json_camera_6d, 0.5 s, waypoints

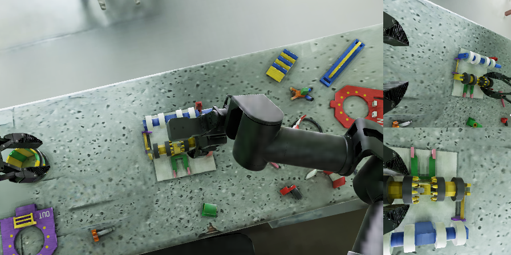R -2 44 994, -37 27 89, -19 -96 21, 43. L -352 68 827, 52 3 85, 41 87 -28, 55. Camera 1018, 0 -31 -95
{"right": {"position": [-0.002, 0.044, 0.994], "rotation": [-0.907, 0.094, -0.410, -0.195, -0.958, 0.210], "gripper": 0.043}, "left": {"position": [-0.352, 0.068, 0.827], "rotation": [0.748, -0.495, -0.442, 0.406, 0.868, -0.285], "gripper": 0.055}}

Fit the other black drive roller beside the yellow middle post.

{"right": {"position": [0.006, 0.042, 0.996], "rotation": [-0.909, 0.085, -0.409, -0.188, -0.958, 0.218], "gripper": 0.000}, "left": {"position": [-0.352, 0.068, 0.827], "rotation": [0.748, -0.495, -0.442, 0.406, 0.868, -0.285], "gripper": 0.056}}
